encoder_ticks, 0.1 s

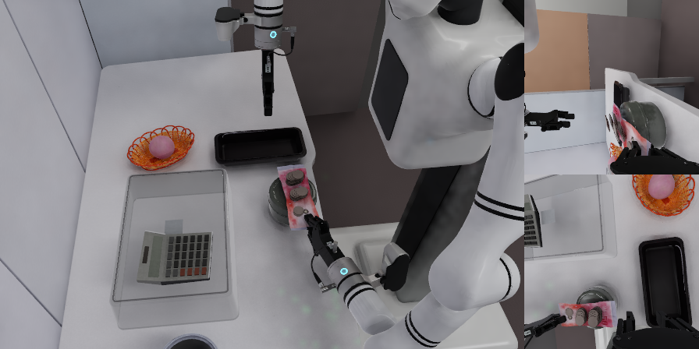R joints 40 78 -107 -110 -102 -95 243, 275 -157 209, 1 24 -97, -6 -97 -24, 37. L joints -12 -103 154 25 4 80 68, 208 75 76, 26 -94 -21, 0 22 -98, 13. Camera 360 596 855, -6 -65 -76, -100 10 0
2500,2939,828,797,892,969,4812,37,1916,876,3798,2334,2091,2956,2822,13

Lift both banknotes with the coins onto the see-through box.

2500,2939,828,797,892,969,4813,37,1977,853,3785,2335,2075,2968,2861,9
